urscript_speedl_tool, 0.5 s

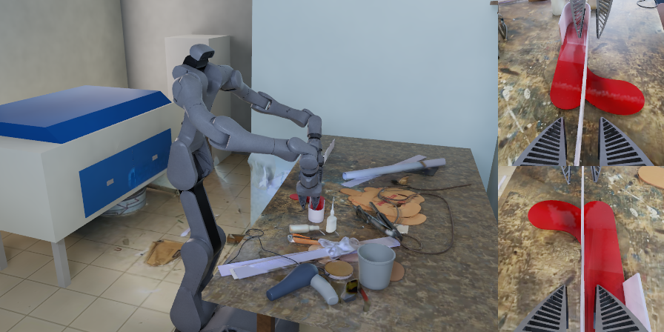R 261 819 1732, 10 87 49, 98 0 -20, 35. L 307 815 1951, -8 74 -67, -99 0 12, 44. Base. Camera 848, 0 34 94, 100 0 0

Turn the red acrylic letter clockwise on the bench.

speedl(in_tool([0.001, 0.005, -0.004, -0.01, 0.00, -0.01]), a=5) # right
rq_move(255) # right
speedl(in_tool([0.003, -0.002, 0.002, -0.01, 0.00, 0.01]), a=5) # left
rq_move(234) # left
set_base([0.000, 0.000, 0.000])
